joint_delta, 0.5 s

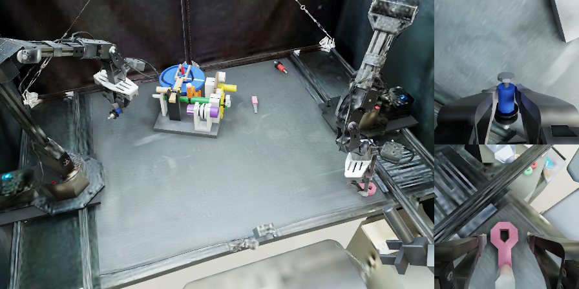R joints 42 2 49 45 47 -125, -258 -354 23, -39 -36 -85, -70 71 2, 55. L joints 46 -7 37 0 60 6, 196 281 87, -1 0 -100, -78 -63 1, 17. Camera -712 228 864, 64 -19 -74, -29 -96 0

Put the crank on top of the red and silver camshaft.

R508514501508491494500 L336525454498523428483
